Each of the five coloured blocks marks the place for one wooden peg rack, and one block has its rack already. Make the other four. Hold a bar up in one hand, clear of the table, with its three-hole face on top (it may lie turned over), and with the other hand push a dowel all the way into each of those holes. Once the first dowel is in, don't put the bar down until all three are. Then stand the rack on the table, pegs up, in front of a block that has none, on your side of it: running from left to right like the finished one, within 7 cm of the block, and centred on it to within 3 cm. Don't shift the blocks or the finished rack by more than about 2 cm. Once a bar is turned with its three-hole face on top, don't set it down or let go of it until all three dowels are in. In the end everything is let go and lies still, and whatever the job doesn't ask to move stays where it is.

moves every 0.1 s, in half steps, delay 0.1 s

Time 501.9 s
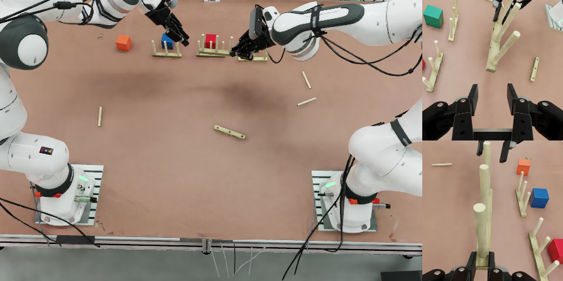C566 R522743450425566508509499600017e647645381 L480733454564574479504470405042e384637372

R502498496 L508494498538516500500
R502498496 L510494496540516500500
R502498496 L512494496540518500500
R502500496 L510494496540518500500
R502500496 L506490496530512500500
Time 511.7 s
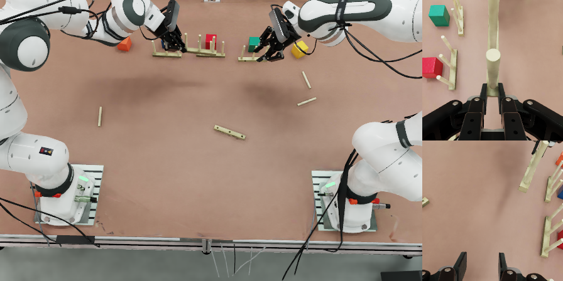C566 R547744447435575490471487595040e654640371 L475747457560580495491500400017e384637372

R554520529518468486500 L414504507500500492490
R554520529518466486500 L414504507500500494490
R554520529520466486500 L414504511500500492490
R552520529518466486500 L416502511500498492490
R554520529518466486500 L416504511500498492490
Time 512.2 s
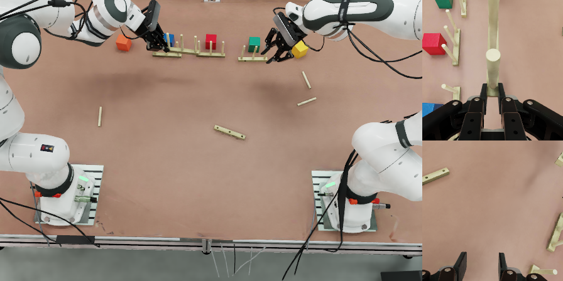C566 R556748449443581485451482585040e654640371 L458751460559580495492499400017e380635370

R554522529518466486500e488502510 L414504511502498492490
R552522529518466488500e488502508 L418502511502498492490
R554524527518466486500 L418502511502498492490
R558524527518466484500 L416502513502498490490
R558522527518466484500 L420502513502498490490
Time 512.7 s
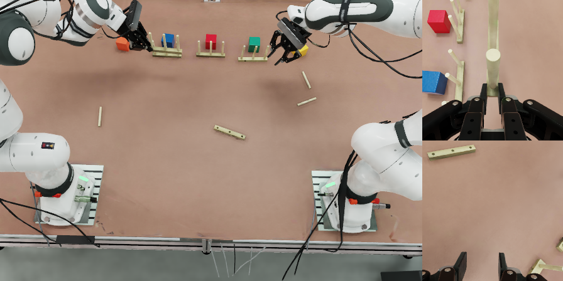C566 R565753450452586481434478571040e654641373 L440754463559580496494499400017e375635370

R558522527518466484500 L418504513502498490490
R560522527518466486500 L418504513502498492490
R558524525518466486500 L420504515502500492490
R560524525518466486500 L418506515502500492490
R560526525518464484500 L416510517502500492490
